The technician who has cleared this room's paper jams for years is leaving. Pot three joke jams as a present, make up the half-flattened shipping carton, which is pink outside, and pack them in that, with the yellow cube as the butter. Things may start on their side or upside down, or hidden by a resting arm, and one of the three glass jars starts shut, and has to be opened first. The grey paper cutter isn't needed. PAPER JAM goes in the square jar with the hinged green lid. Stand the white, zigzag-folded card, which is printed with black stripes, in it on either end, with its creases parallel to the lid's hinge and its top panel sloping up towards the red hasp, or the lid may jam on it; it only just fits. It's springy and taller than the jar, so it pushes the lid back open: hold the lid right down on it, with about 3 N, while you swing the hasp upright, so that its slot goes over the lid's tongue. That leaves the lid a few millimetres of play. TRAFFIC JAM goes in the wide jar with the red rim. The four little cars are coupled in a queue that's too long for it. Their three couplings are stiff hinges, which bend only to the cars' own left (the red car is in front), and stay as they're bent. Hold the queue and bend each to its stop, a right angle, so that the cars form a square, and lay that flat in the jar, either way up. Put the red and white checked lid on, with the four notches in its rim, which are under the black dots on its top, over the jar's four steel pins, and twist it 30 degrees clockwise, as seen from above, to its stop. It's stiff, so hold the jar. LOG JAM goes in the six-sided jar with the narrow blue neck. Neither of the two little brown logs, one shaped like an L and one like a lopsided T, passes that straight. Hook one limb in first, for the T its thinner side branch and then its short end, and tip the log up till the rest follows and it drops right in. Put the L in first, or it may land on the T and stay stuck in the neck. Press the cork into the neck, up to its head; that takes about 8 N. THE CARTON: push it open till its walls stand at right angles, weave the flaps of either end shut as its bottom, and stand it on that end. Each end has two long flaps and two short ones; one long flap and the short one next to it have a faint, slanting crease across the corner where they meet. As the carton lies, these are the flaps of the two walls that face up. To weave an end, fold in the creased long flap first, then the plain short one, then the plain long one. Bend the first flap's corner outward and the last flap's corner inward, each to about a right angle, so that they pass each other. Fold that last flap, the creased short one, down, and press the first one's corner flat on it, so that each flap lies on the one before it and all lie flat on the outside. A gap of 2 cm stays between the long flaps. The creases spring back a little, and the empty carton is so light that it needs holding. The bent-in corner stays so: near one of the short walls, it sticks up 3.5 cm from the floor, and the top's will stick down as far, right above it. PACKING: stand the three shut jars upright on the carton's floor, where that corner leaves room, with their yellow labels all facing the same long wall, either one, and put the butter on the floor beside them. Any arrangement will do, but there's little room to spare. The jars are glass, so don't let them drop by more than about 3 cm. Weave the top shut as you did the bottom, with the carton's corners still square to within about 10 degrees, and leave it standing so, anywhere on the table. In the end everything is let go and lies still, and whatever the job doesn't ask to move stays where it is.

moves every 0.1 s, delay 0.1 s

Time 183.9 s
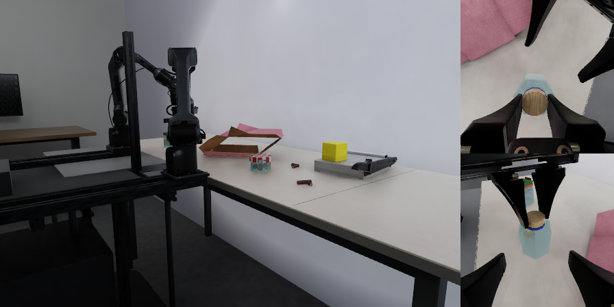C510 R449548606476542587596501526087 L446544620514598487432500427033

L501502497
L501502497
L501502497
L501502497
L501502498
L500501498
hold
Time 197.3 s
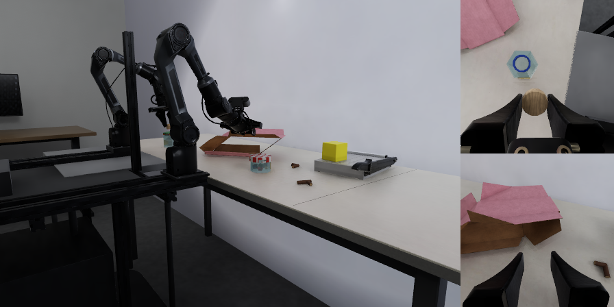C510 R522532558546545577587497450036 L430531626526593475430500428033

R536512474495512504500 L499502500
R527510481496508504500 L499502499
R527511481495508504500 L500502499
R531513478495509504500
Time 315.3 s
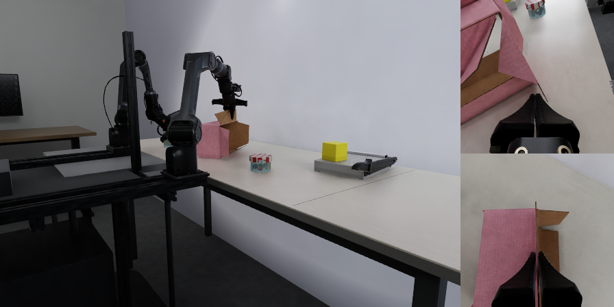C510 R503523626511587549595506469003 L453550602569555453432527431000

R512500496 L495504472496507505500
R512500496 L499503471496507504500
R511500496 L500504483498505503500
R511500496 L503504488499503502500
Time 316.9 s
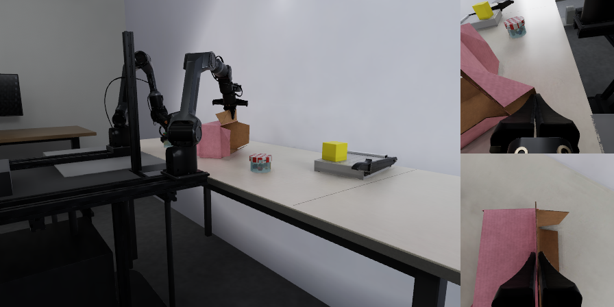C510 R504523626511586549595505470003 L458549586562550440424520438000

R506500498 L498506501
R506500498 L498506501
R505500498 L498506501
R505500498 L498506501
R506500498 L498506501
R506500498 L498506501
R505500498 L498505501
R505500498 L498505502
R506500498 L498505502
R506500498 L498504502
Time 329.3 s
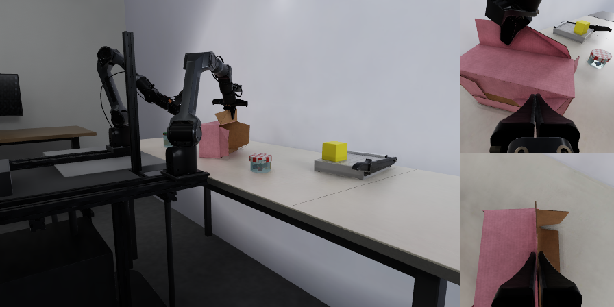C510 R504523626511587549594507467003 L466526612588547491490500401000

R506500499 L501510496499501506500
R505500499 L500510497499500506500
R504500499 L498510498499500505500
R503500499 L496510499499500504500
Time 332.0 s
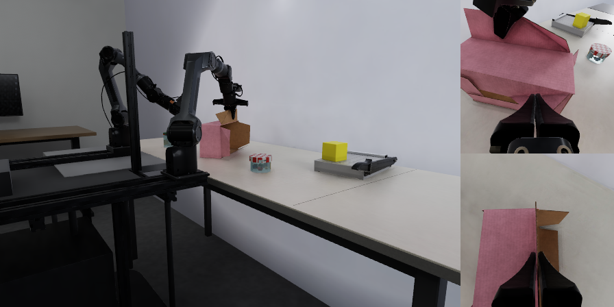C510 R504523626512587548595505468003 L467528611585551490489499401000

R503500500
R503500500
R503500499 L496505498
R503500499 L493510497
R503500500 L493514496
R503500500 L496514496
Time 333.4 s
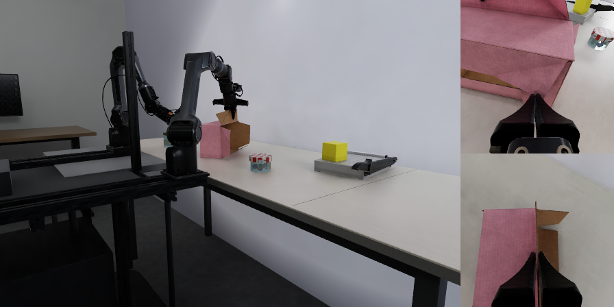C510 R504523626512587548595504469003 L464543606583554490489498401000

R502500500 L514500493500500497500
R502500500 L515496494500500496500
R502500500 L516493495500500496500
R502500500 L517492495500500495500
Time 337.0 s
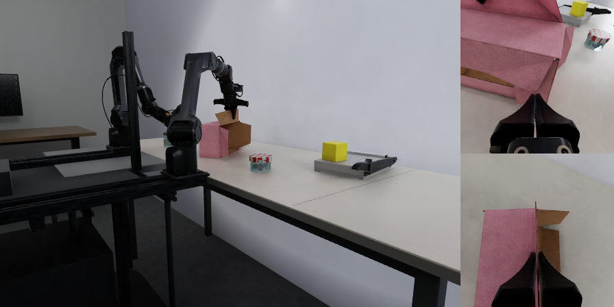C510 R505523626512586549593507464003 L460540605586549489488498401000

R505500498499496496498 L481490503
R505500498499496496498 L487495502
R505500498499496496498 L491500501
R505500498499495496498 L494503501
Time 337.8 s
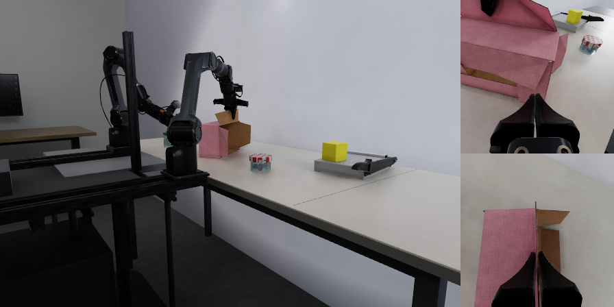C510 R504523626512586549593508464003 L457537606587547488488498401000

R506500497499496496498 L496503500
R506500497499495495498 L496503501
R506500497499496496498 L496503501
R506500497498496496498 L496503501
R506500497498496496498 L496503501
R506500497498496496498 L496503501
R506500497498495495498 L496502501
R505500497499495495498 L497501500
R506500497499496496498
R506500498498496496498
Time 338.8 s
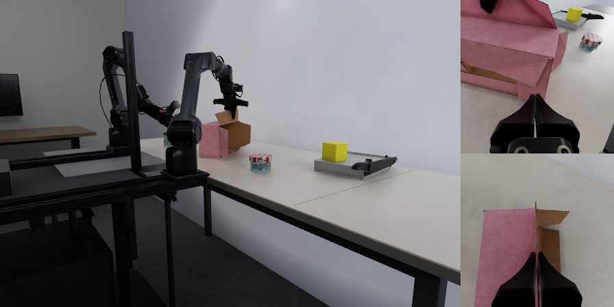C510 R504523626512586549593508464003 L456537606587548488487498401000

R506500498498496496498
R506500497498496496498 L502503502
R506500497499495495498 L505506503501499500500
R506500497499495495498 L513509505
R506500497498496496498 L521510507
R506500498498496496498 L527504502
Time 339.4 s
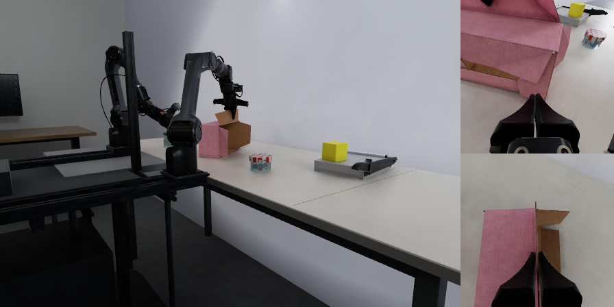C510 R504523626512586549593508464003 L457541607586551489488499401000

R506500498499496496498 L529498497499501497500
R506500497498495496498 L526497494499501497500
R506500497498495495498 L523498493
R506500498498496495498 L516498495
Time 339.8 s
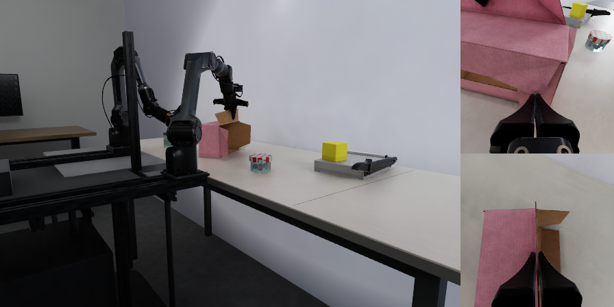C510 R504523626512586549593508464003 L465542606586550488487499401000

R506500498498496496498 L514497496
R506500498499496496498 L515496495
R505500498499495496498 L515496495
R506500497498495495498 L515495496
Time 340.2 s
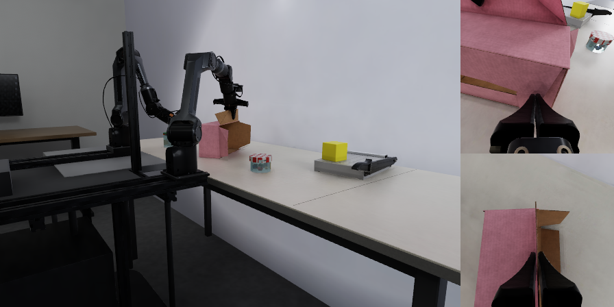C510 R504523626512586549593508464003 L467542605586550488487498401000

R506500497498496495498 L516495496
R506500497499496496498 L516494495499499497500
R505500498499496496498 L515494496499499497500
R504500498499496496498 L514493496499500497500
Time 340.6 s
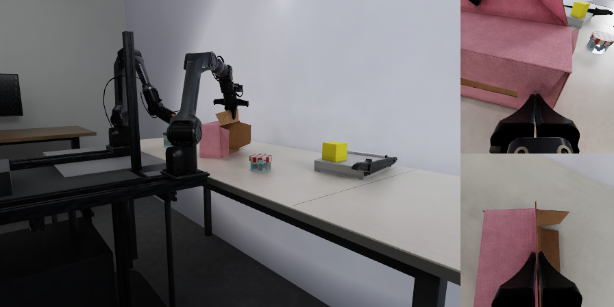C510 R505523626512586549594506465003 L469542605585551489488498401000

R503500498499497497498 L513493496500500497500
R503500498499497497498 L512493497500500497500
R503500498499497497498 L512493497500500496500
R502500498499497498498 L511493497500500496500
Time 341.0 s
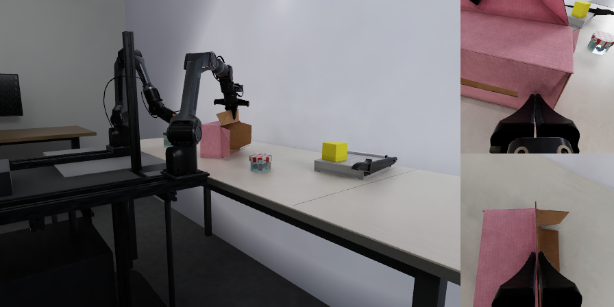C510 R505523626513586549594506466003 L469543605585551489488498401000

R502500498499497498498 L511493497500500496500
R502500498499497497498 L511492497500501496500
R502500498499497498498 L511492497500501496500
R502500498499497498498 L511492497499500496500
R502500498499497498498 L511492497499500496500
R502500498499497498498 L511492497499500496500
R502500498499497498498 L511492497500500496500
R502500498499497498498 L511492497500500496500
R502500498499497498498 L510492497500501496500
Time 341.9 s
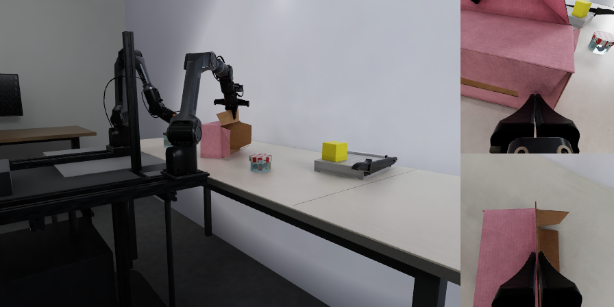C510 R506523626513586549594505466003 L470543605585551489488498401000

R502500499499497498498 L510492497500501496500
R501500499499498498498 L510492497499500496500
L510492498499500496500
L510492498499500496500
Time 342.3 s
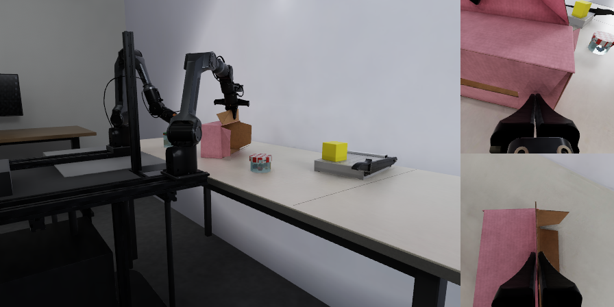C510 R506523626513586549594505467003 L470543605585551489488498401000

L510493497500500496500
L509493498500500496500
L509492497500501496500
L509493497500501496500
L509493498500500496500
L509492498499500496500
L504489498499500495500
L499486499499501495500
L489480501499501493500
L480477502499501493500
L477478503499500493500
L479480503499500494500
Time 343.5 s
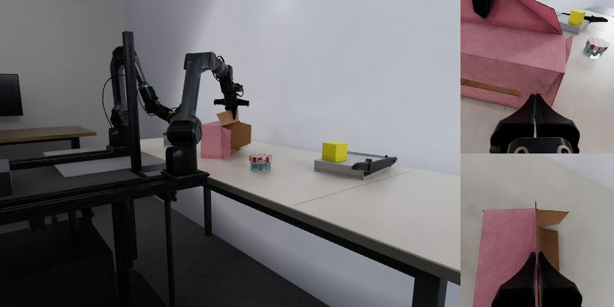C510 R505523626512586549594505467003 L464537605588546488487498401000

L485484501499501495500
L489488501499500496500
L494494500
L497497500
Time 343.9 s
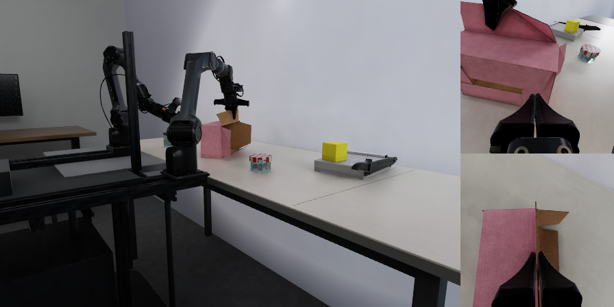C510 R505523626512586549594505467003 L460532606590542487487497401000

L500498499
hold
hold
hold
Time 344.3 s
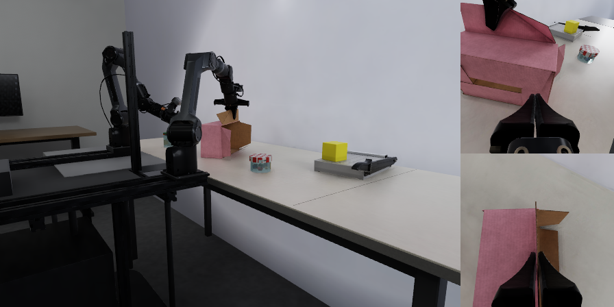C510 R505523626512586549594505467003 L460532606590542487487497401000

L497495501
L493491502500500501500
L489488504500500503500
L486488505500500505500
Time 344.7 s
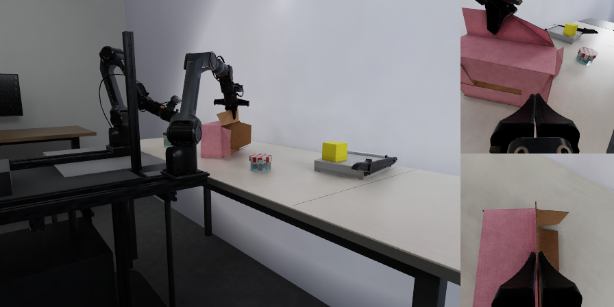C510 R505523626512586549594505467003 L458529606590541486487496401000

R496495501499500497498 L482484507500500507500
R491491503498500493498 L481479508500499507500
R486485505497501491498 L478474509501499509500
R483482507497502490498 L476472510501498510500
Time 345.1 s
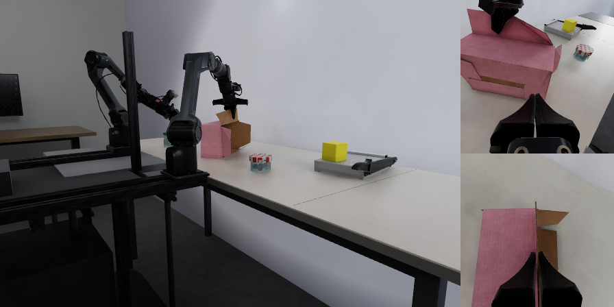C510 R503521626518587546595497469003 L451523608587548487487496401000

R488477506502496492498 L472470511502498514500
R494473505507491495498 L470469512503498517500
R497467503512486496498 L469470511504498520500
R498460503516483496498 L470472511504498521500
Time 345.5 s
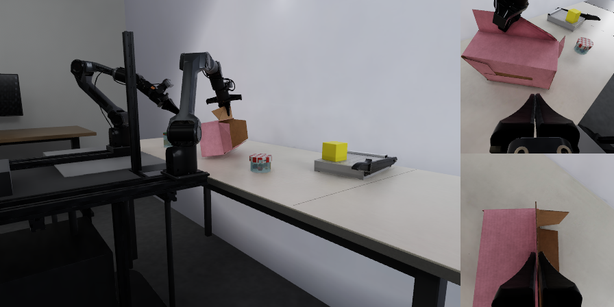C510 R498518625520587546597489480003 L441512610578562489489496401000

R496455503519482495498 L475477510504498520500
R494453503520482494498 L479481510504498517500
R491454500521483492498 L485486508503498513500
R489454498521484491498 L489490508503498510500
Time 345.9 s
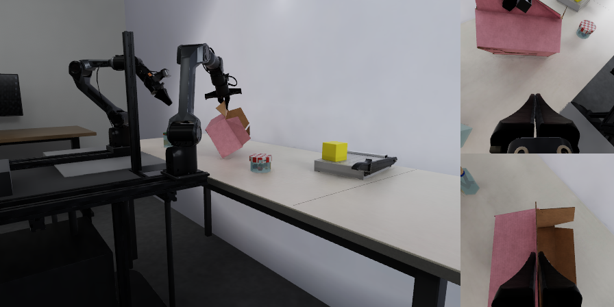C510 R495510624512579560599484501003 L433504612565575492490497400000

R486456496521485490498 L495495506502498507500
R484458494521485489498 L499498505502498504500
R482462491520486488498 L502499504
R479466489520487487498 L503499504
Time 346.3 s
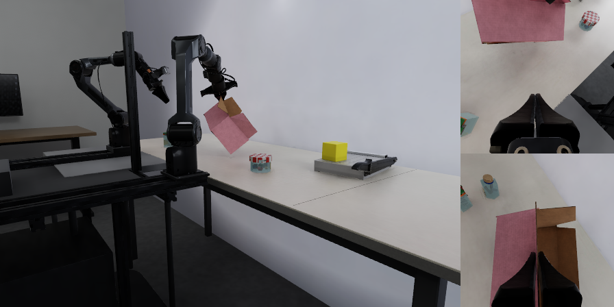C510 R489503619506568573594472519003 L432503613561579494492498400000

R477472487519488486498 L503499503
R475477487518488485498 L502499502
R476485486516489483498 L502499502
R477491486515490481498 L502499502
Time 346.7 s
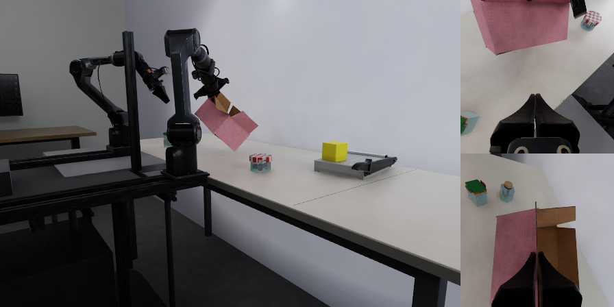C510 R479502613502559581583454532003 L432503614561579494492498400000

R481498488513492480498 L502499502
R485503490511494479498 L502499502
R491507493509495479498 L502499502
R494510496508496479498 L502499501
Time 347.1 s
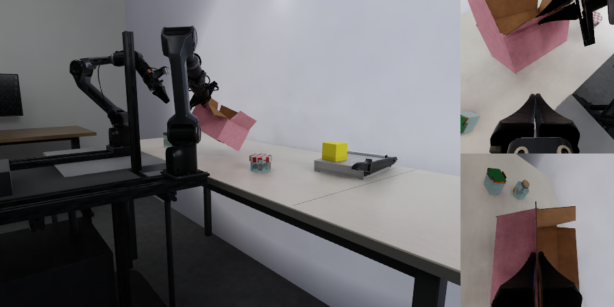C510 R471510607503555584565435540003 L432503614561579494492499400000

R498510499506497478498 L502499501
R502511502504498477498 L502499501
R505513504503501482498 L502499501
R507513505503503486498 L502499501
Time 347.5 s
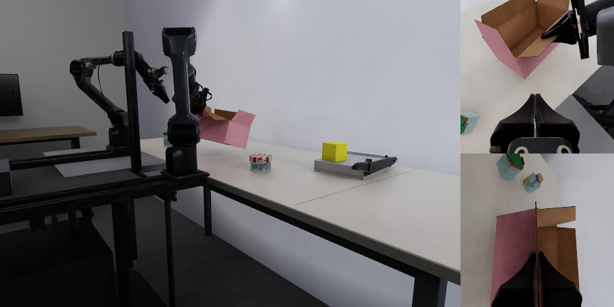C510 R468519605509554584542422546003 L432503614561579495493499400000

R503508501505504492498 L502499501
R499504497507504496498
R494501493508504498498
R491501491509504499498
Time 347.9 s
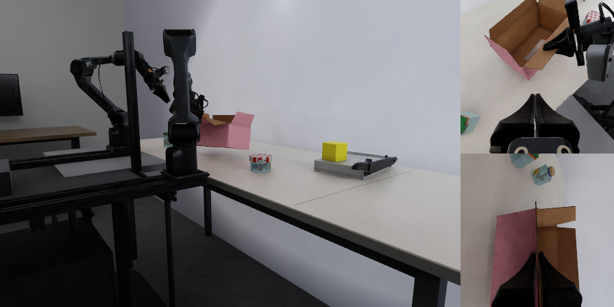C510 R466526602513554583535419547003 L432503614561579495493499400000

R490501491509504499498
R491503490509505500498
R492504491509506500498
R494504493509506501498
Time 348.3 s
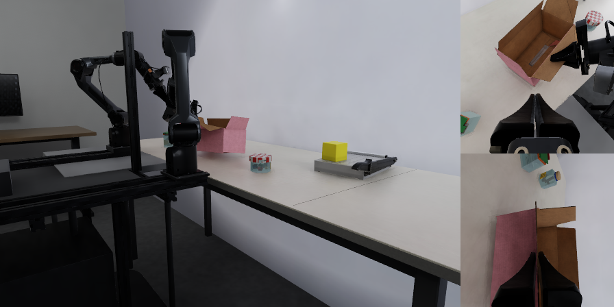C510 R460531597514550585531416545003 L432503614561579495493499400000

R498499497509506501498
R499499498508505502498
R500500498507505502498
R501500499506504502498
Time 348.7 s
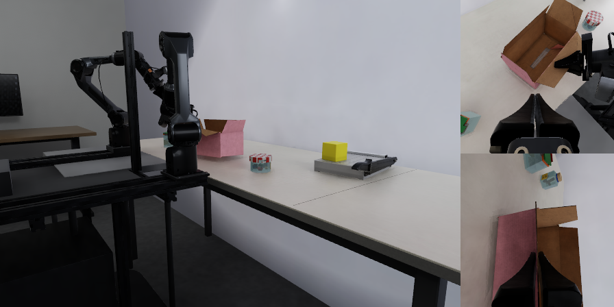C510 R458535595516547587530414541003 L432503614561579495493499400000

R501499500506504502498
R502497501506504502498
R501498501506504501498
R501500500505504501498
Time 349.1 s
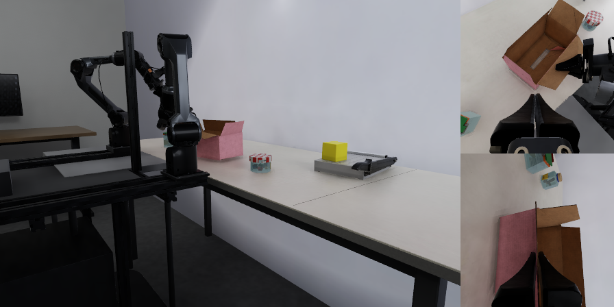C510 R457536594517545588530413539003 L432503614561579495493499400000

R501501499504504501498
R502500499503503501498
R503500500503503502498
R504500501502503502498
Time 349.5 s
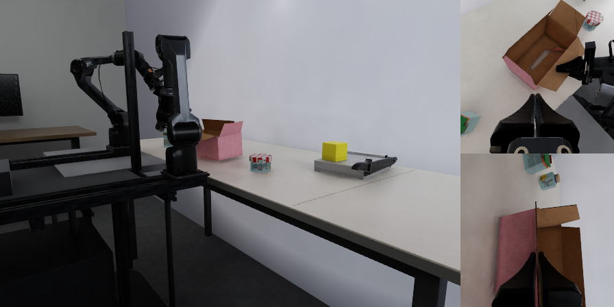C510 R456536594518543589530412536003 L432503614561579495493499400000

R504499501502503502498
R503499501
R503499501
R503499501
R504499501
R504499501
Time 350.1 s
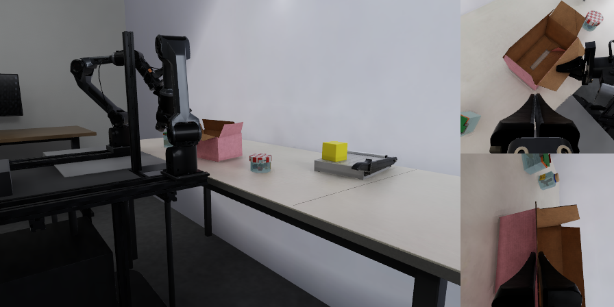C510 R456536594518542589531412536003 L432503614561579495493499400000

R503499501
R503499501
R503499501
R503499501
R503499501
R503499501 L507503499500500501500
R503499500 L514506498500500503500
R502499500 L526510497500500504500
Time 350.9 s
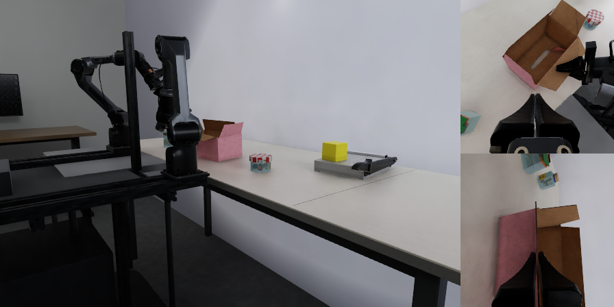C510 R456537594518542589531412535003 L433504614558581495493499400000

R502499500 L536512496500500503500
R502499500 L528507496
R502499501 L530508495500500500500
R501499500 L534511495500500501500
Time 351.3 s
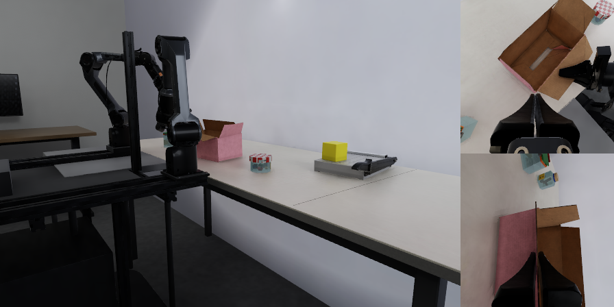C510 R456537594518542589532412535003 L442509613553585496493499400000

R501499500 L536512495500499501500
L538515493
R502499500 L539516493500499500500
R501498500 L539516492
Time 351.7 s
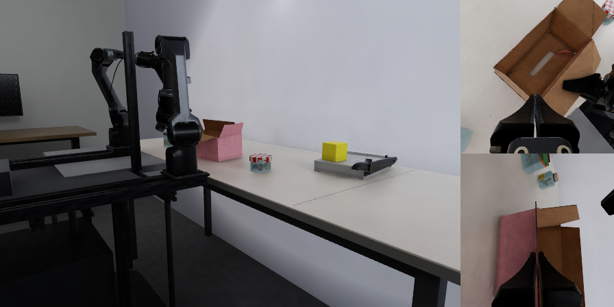C510 R456537594518542589532412535003 L454516612549587497494500400000

R501498500 L540517492
R502499500 L540518491499500498500
R502499500 L540517491
R501498500 L540517491
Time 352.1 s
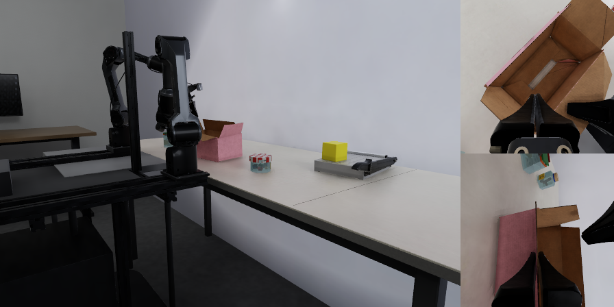C510 R456537594518542589532412535003 L466523610547588497495500400000

L540518491499500497500
L537516491499500496500
L536512493499500496500
R502499501 L536508495499500495500
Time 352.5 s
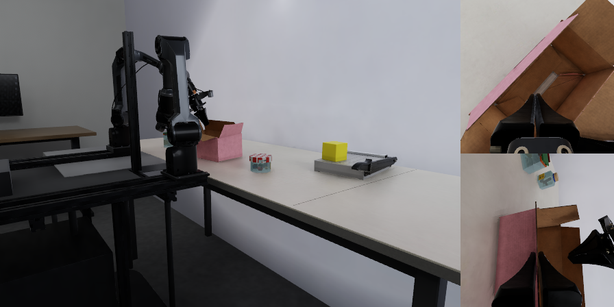C510 R456537594518542589532412535003 L478530609548588497495500400000

R501499501 L531498503499500495500
L526490511499500496500
L523487516499501497500
L519488517
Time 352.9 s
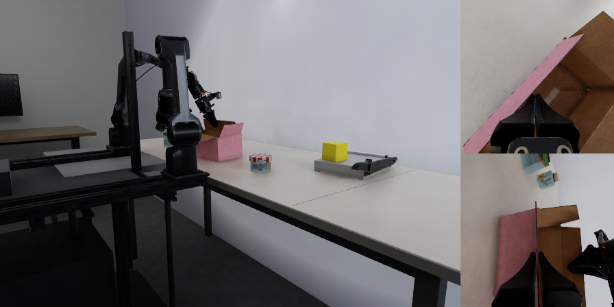C510 R457537594519542589532412535003 L487530611551586497495500400000

L513492513
L511496511
L510498510
L510498510
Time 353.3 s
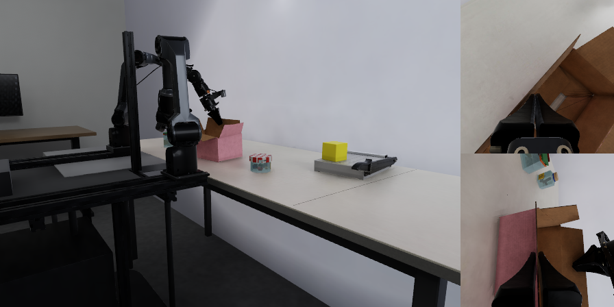C510 R457537594519542589532412535003 L491529615550586496494499400000

L509498509
L508498508
L508498508
L508499509
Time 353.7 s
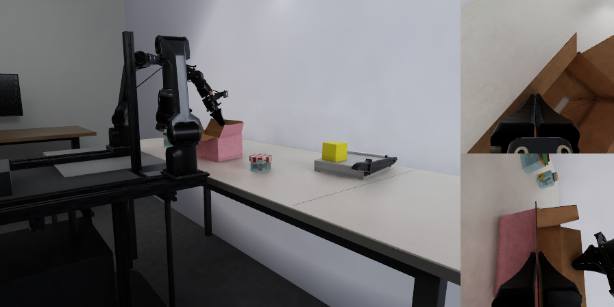C510 R457536594519542589532412535003 L493530617550587496493499400000

L508499508
L505498506
L503497504
L502497502
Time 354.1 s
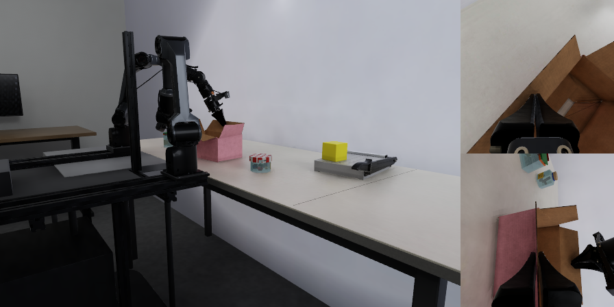C510 R457536594519542589532412534003 L494530618550587496493499400000

L502497502
L502497502
L502497502
L502497502
L502497502
L502497502
L502497502
L502497501
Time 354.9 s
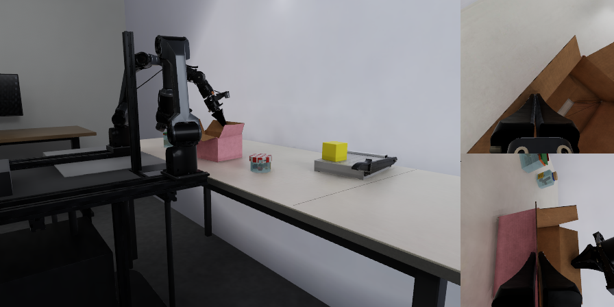C510 R457536594519542589532412534003 L494530619550586496494498400000

L502498500
L501498499
L501498499
L501498499
L501498499
L501498499
L501498499
L501498499
L501498499
L501499499
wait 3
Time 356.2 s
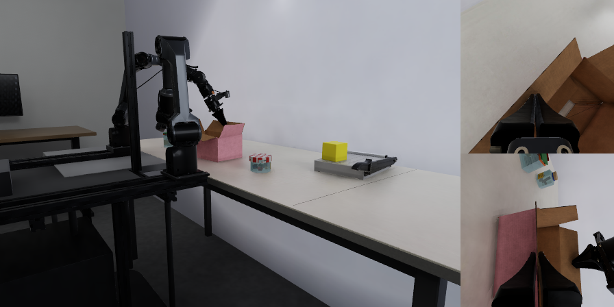C510 R457536594519542589532412534003 L495530619551586496494498400000

hold
R500500500500500500518
R500500500500500500518
R500499500500500499511
R501498500
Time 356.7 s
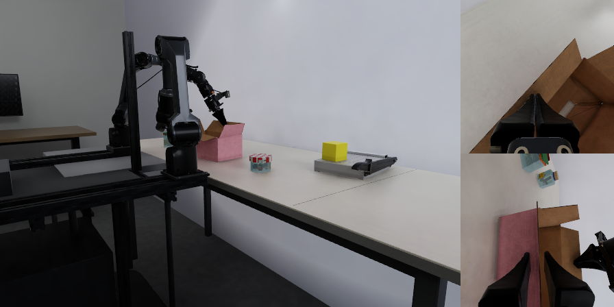C510 R457537594519542589533412535019 L495530619551586496494498400000

R501498500
R501498500
R501498500
R501498500
R501498500
R501498500
R501498500
R501498500
R501498501
R501498501
R501498500
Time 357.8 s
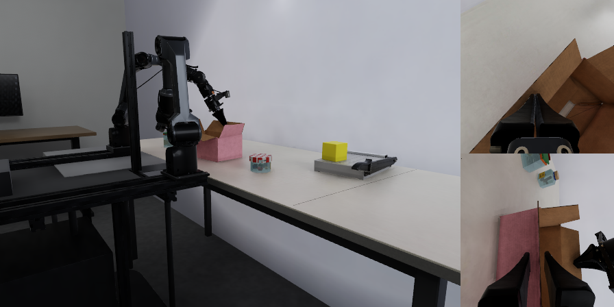C510 R457537593519542588532412535019 L495530619551586496494498400000

R501498500
R501498501
R501498501
R501498501
R499495494 L496496496
R498493488 L492492492
R496488477 L489490490
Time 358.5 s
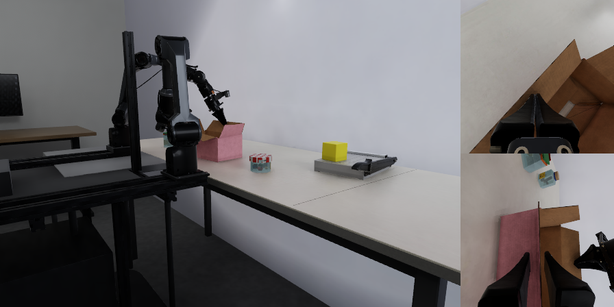C510 R456537592519543589532412536019 L495528619552585496495498400000

R496484469 L488492488
R498484467500500501500 L491496492
R501485469 L494500495
R510491475498501506508 L497503497
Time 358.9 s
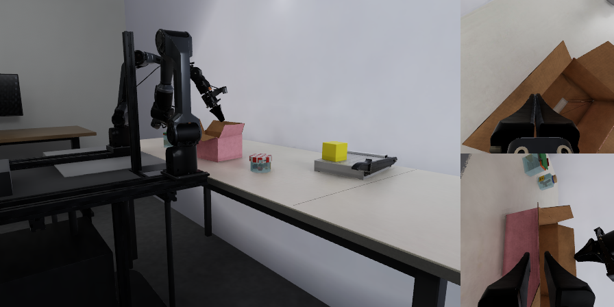C510 R455531583518542589532412535019 L492525616552585496495498400000

R518498480496501510508 L497503498
R524503482495501512512 L497503498
R527504482495502513509 L498503498
R527504482495503512512 L498503498
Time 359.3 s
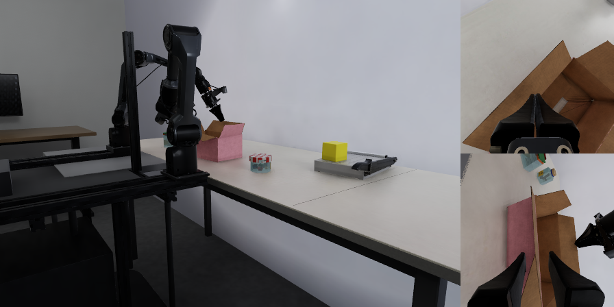C510 R462531576516548586544418537035 L492525616552585496495498400000

R527504482496504512509 L498503498
R528504481495505510513 L498503498
R529504480495506509509 L498503498
R529504480494508508513 L498503498
